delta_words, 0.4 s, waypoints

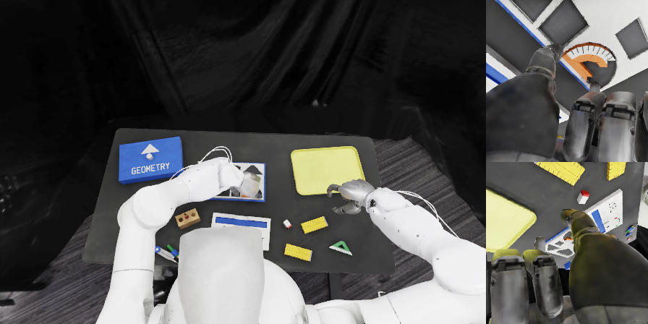R 327 1000 314, -26 96 -4, 15 0 -99, 40, tips -48 -73 200, -47 -122 200, -22 -77 99, -3 -78 93, 16 -85 82. L 16 1119 396, -4 97 26, 100 4 1, 61, tips -55 59 200, -57 131 199, -28 75 100, -8 77 94, 9 86 86. Camera 1154, 0 90 43, 100 0 0

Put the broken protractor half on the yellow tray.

R right 0 close 1i500500500 L down 5 away 1 tipaway 0 close 1r500500500
